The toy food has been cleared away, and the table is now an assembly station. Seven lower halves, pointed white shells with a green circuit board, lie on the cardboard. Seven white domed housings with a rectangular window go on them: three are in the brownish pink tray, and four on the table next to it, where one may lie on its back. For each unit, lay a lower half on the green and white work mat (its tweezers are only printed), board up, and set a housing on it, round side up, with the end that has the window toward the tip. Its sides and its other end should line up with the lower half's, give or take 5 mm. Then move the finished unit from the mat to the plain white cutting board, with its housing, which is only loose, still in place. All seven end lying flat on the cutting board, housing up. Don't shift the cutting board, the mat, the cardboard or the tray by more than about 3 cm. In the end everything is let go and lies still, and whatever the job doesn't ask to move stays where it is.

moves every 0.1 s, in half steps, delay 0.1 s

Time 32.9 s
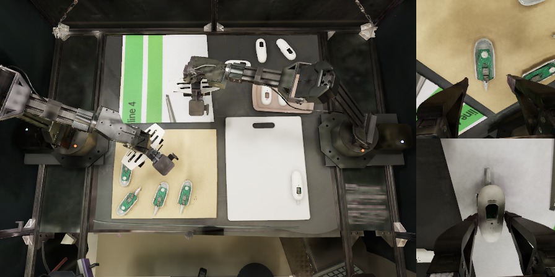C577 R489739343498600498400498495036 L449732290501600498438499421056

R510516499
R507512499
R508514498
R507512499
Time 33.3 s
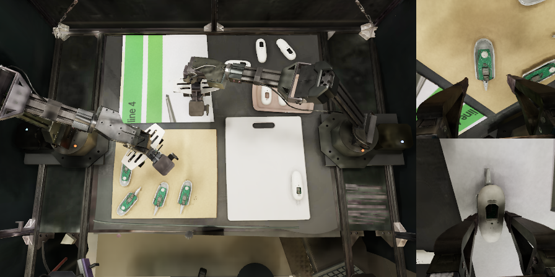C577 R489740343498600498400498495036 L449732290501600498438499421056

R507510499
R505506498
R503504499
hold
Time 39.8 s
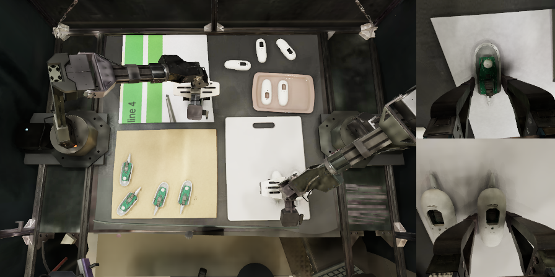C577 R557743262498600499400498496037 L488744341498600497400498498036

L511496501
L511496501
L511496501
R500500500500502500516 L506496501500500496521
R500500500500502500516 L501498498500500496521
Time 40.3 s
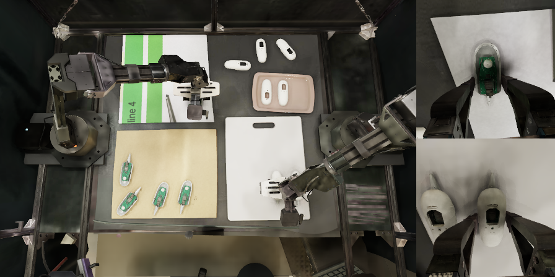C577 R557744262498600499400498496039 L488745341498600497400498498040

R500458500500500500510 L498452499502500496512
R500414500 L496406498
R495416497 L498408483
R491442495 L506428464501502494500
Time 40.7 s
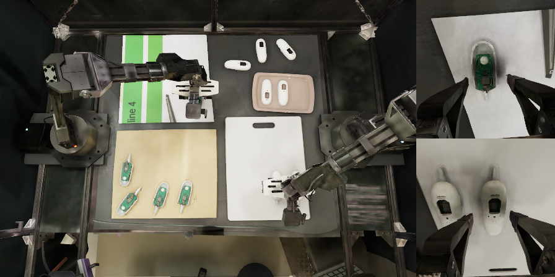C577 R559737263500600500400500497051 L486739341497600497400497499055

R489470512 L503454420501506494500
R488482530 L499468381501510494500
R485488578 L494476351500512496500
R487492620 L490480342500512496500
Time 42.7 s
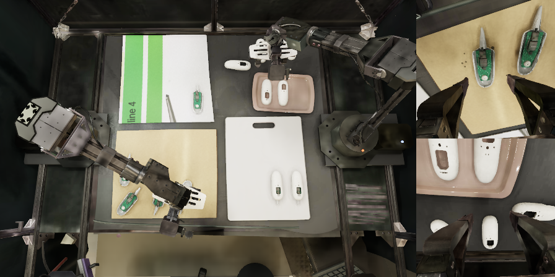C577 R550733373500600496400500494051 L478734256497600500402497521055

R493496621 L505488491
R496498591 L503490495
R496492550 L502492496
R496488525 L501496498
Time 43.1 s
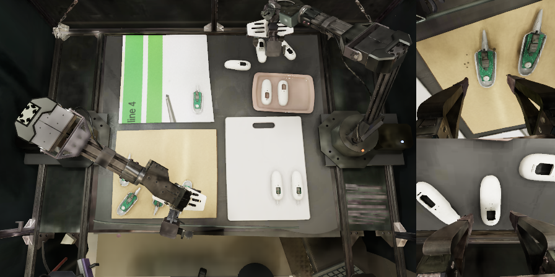C577 R550735391500600496400500494051 L478733255498600499402498521055

R497484514 L501496498
R498484512 L501496498
R499484511 L500496500
R499484511 L500496500
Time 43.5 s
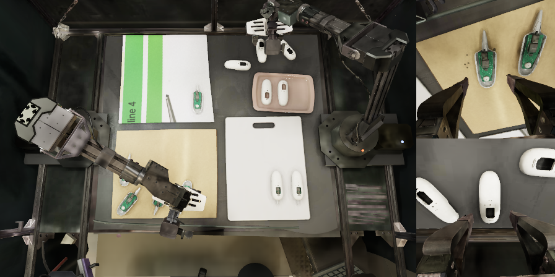C577 R549736393500600496400500494051 L478733255498600499402498521055

R500486509
R501490507
R503492504
R500492504
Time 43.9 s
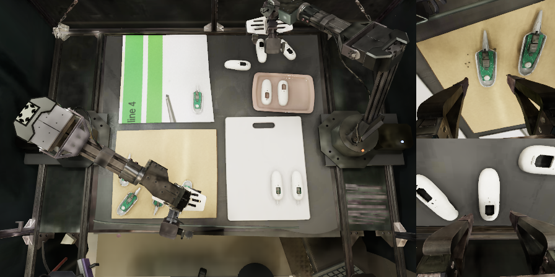C577 R549735393500600496400500493051 L478732255499600499402499521055

R499494502
R497494501
R500496500
hold
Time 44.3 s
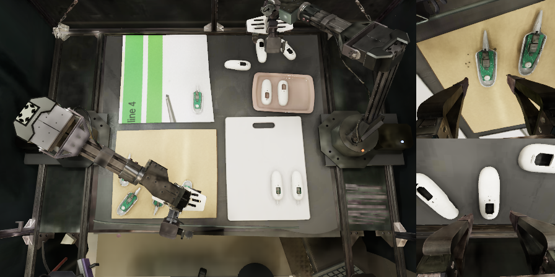C577 R549734394500600497400499494051 L478732255499600499402499521055

hold
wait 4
R499520497
R500540496
R503556495
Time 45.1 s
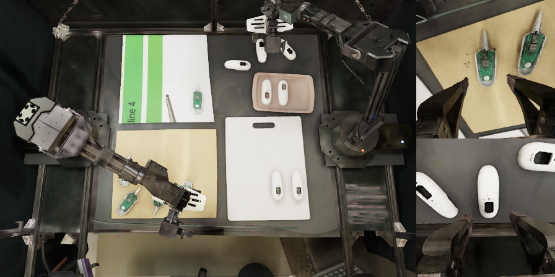C577 R549734394499600498400499493051 L478732255499600499402499521055

R504566493
R505560491
R506550489
R506534489
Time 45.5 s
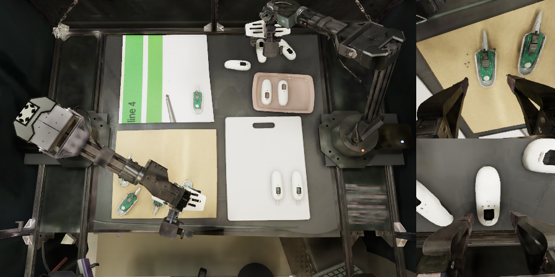C577 R548741395498600499400498494051 L478732255499600499402499521055

R506526489
R506520489
R506520489
R506520489
R506520489
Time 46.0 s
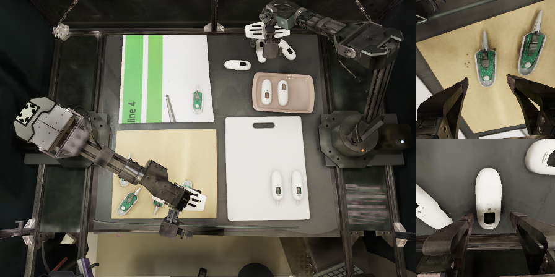C577 R548743394498600499400498494051 L478732255499600499402499521055

R504514493
R501508494
R502504496
hold
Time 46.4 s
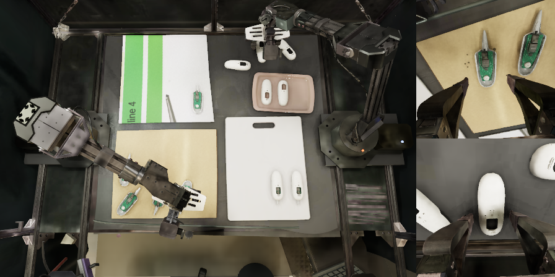C577 R549745393499600497400499494051 L478732255499600499402499521055

hold
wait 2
R500500500500498500479
R497498501502498501479
R497498501500498500488
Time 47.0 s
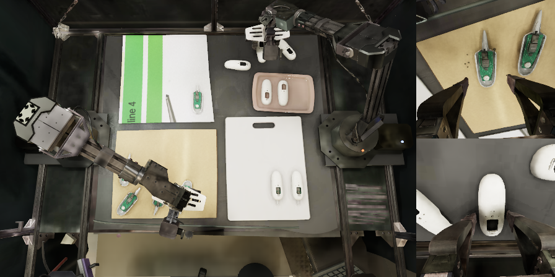C577 R549745393500600497400499494039 L478732255499600499402499521055

R499500502500500500495
R499498502500500500495
R499498502500500500495
R497450501502500501505
R499402502
R484404491
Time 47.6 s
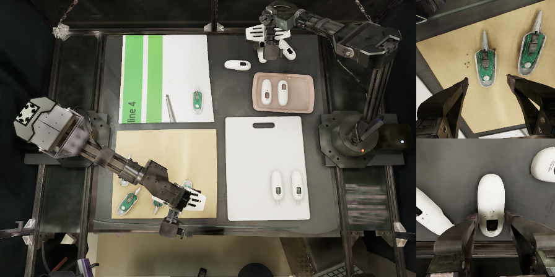C577 R550745393500600496400500493036 L478732255499600499402499521055

R471430482
R439462449
R414472424503500504500
R397476405
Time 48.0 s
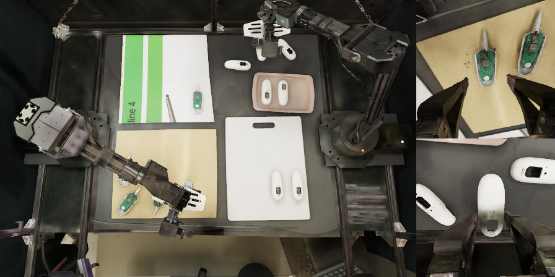C577 R545734387501600496400501494036 L478732255499600499402499521055

R392480396501502503500
R392480396
R392482393
R393488394501502503500
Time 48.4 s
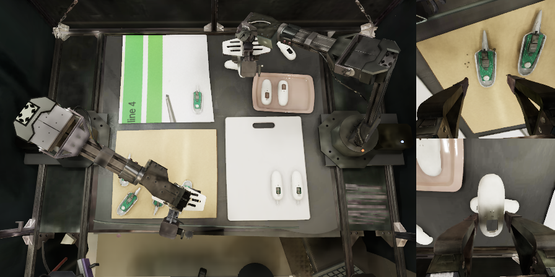C577 R527732369501600497400500495036 L478732255499600499402499521055

R393490394
R396490398500502504500
R400492400498504504500
R421490423
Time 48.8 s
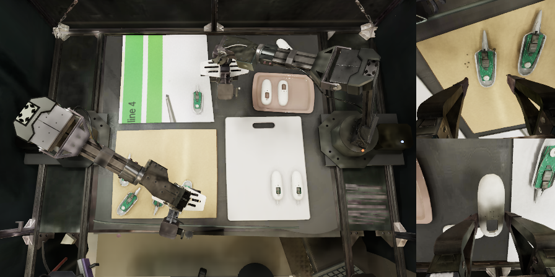C577 R509731351500600497400500496036 L478732255499600499402499521055

R444492447
R467490473
R483490493
R491490500
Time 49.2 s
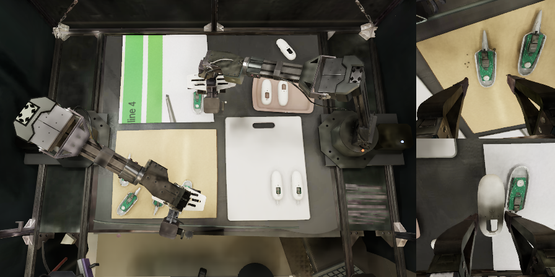C577 R501731342500600496400500496036 L478732255499600499402499521055

R491492500
R493492501
R493490501
R495494502
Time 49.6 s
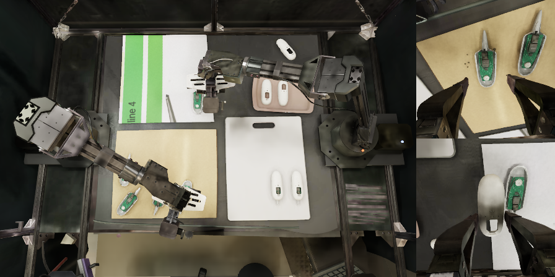C577 R501731342500600496400500497036 L478732255499600499402499521055

R496496500
hold
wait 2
R491502500
R480504498
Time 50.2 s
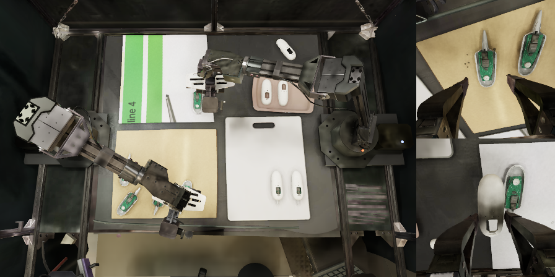C577 R500730342499600496400499497036 L478732255499600499402499521055

R459514496
R441522491
R446530487
R458536489
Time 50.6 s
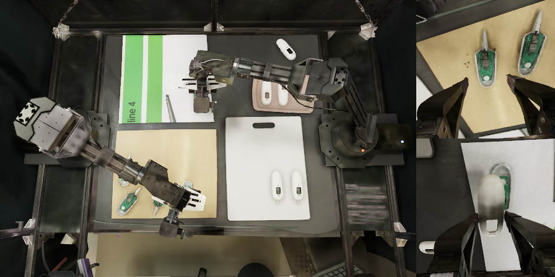C577 R494732343499600496400499498036 L478732255499600499402499521055

R477522492
R491510495
R497502496
R496498498
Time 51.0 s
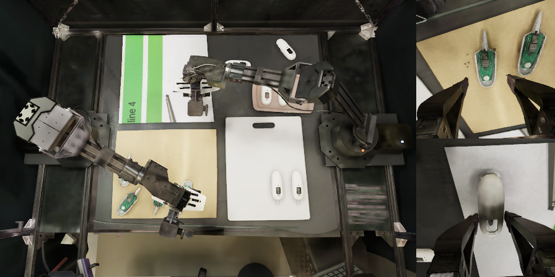C577 R489737341499600496400499498036 L478732255499600499402499521055

R497508496
R499520497
R499524497
R503524495
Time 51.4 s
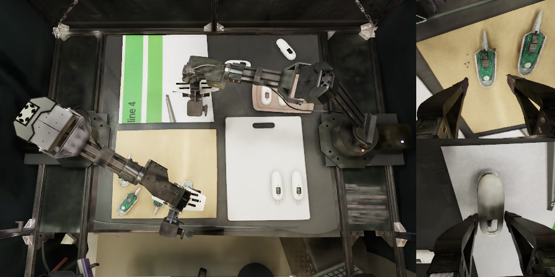C577 R488738342498600496400498498036 L478732255499600499402499521055

R506518494
R507512495
R507510495
R507510495
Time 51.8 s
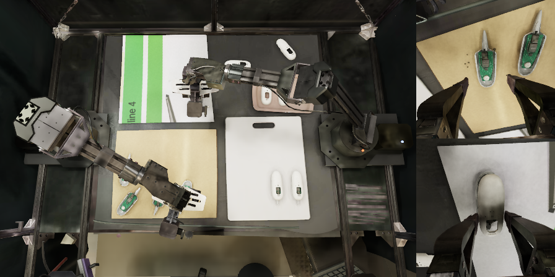C577 R488739342498600497400498498036 L478732255499600499402499521055

R506510497
R507510495
R506506497
R504504497
hold
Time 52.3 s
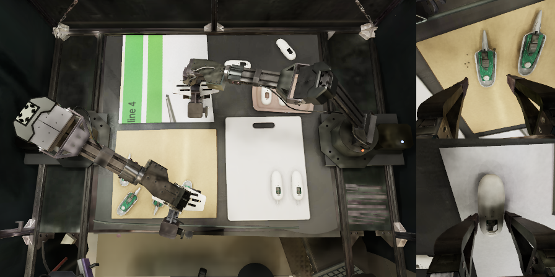C577 R489741341499600496400499498036 L478732255499600499402499521055

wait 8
R499496502
hold
hold
hold
hold
hold
hold
hold
R498500499500500500520 L501520498
R497502501502500501520 L500540500
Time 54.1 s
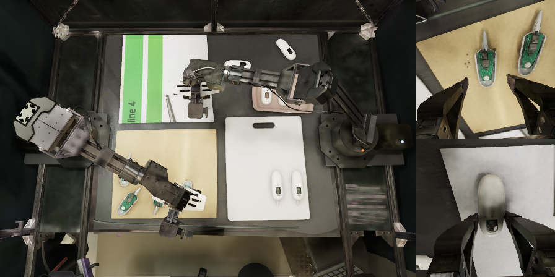C577 R489741341500600496400499498039 L478732255499600499402499521055

R498504499502500501507 L497554501
R500506500 L496564503
R501510498 L496554503
R502516496 L496544503
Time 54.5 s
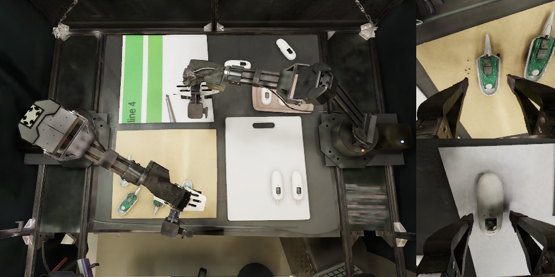C577 R489741341499600497400499497051 L479739254500600498402501521055

R502516496 L496530503
R504516497 L495520504
R504514497 L495516504
R504512497 L494516503
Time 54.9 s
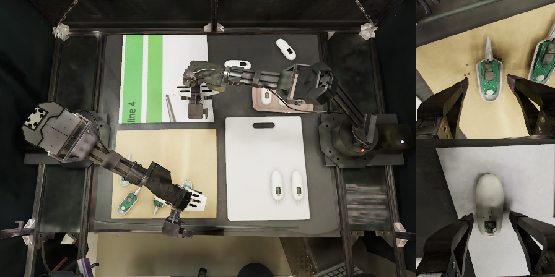C577 R489742341498600497400498497050 L479742254500600498402501521055

R504510497 L494514503
R502508496 L494514503
R503508499 L496510503
R503508499 L498506504
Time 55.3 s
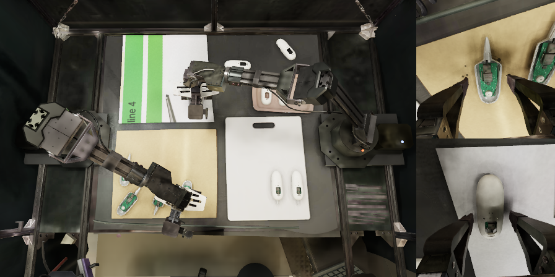C577 R489743341498600497400498497050 L478743254499600498402500521055

R503508499
R503508499
R501506498
hold
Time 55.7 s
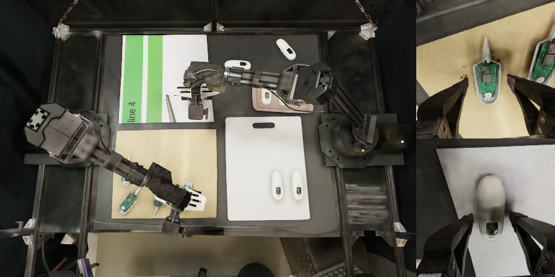C577 R489743341499600497400499497050 L478743255499600499402499521055

hold
hold
hold
R499496502
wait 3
R499498502501500498481 L500500500500502500476
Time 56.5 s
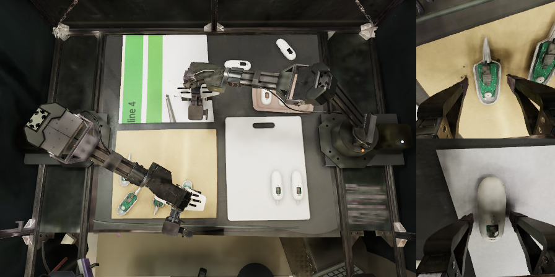C577 R489744341499600497400499497050 L478743255499600499402499521055

R498498499500500500481 L500500500500500500476
R497498501500500500489 L500500500500500500486
R497500501500500500494 L500500500500500500495
R499500502500500500494
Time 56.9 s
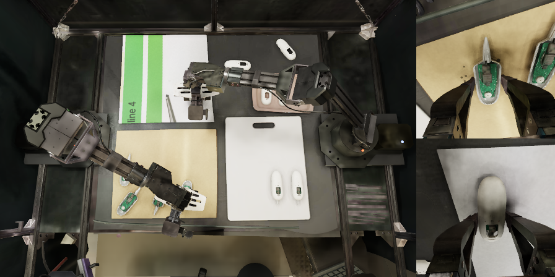C577 R489744341500600497400500497037 L478743255499600499402499521036

R500500500500498500495
R500458500500500500505 L500500500500500500506
R500414500
R508420486
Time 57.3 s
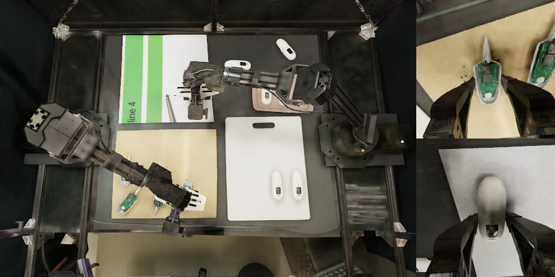C577 R489741341501600497400501497037 L478744255499600499402499521036

R514434474
R537462436
R559482404
R570486383
